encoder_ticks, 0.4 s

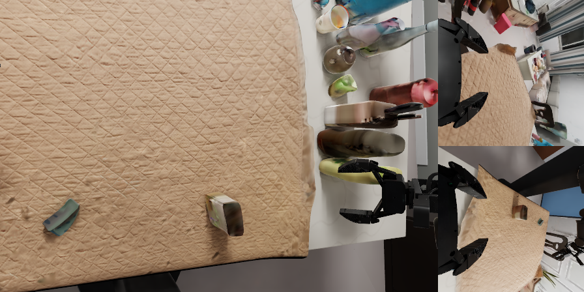R joints 55 -61 -33 -92 -13 -43 76, 177 -399 195, -4 66 -75, 97 21 13, 105. L joints 10 23 19 -108 0 37 -40, 477 389 159, 77 -26 -59, -37 -92 -8, 105. Camera 304 187 851, -2 -38 -93, 1 -93 38
2672,1358,1676,997,1900,1557,2916,105,2159,2315,2260,821,2049,2464,1590,105

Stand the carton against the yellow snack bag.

2645,1388,1773,966,1930,1535,2865,105,2159,2315,2260,821,2049,2464,1590,105
